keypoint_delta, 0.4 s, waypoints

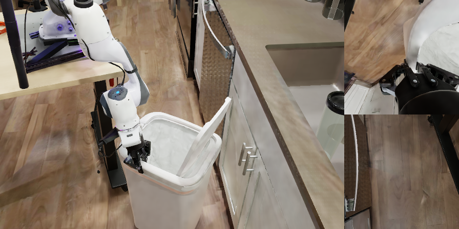R -107 1057 887, 22 97 -14, 56 0 83, 27. Camera 701, 0 66 75, 100 -1 0

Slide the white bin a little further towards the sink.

R507499458508498509484499458
